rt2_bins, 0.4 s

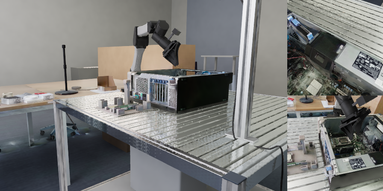R 462 189 227, 31 69 -66, 90 -43 -2, 58. Camera 1677 -135 283, -98 12 -18, 12 99 0

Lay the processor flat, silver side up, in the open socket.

0 137 93 126 126 128 115 55
